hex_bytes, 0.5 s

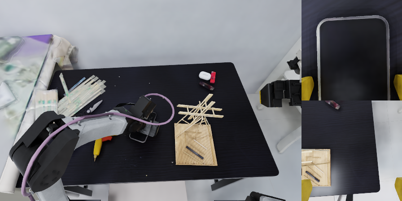R 355 403 265, 0 88 47, 100 2 -3, 94. L -56 698 335, 14 90 41, 93 2 -36, 93. Camera 712, -3 83 55, 100 3 0

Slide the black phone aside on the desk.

8008008008008008000008027FE7FF7FC8097F3014
